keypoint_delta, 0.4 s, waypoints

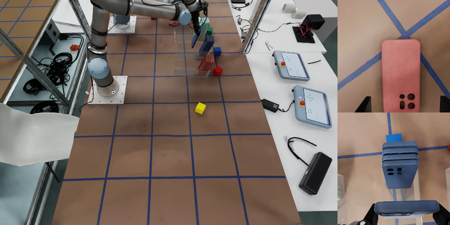R 199 801 1119, 35 94 -2, -6 0 -100, 74. L 53 924 1550, 0 100 -1, 82 -1 -58, 88. Camera 1006, -1 87 50, 100 1 0

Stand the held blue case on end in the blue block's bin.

R552568497499500476504499523 L512567519504500498496500504
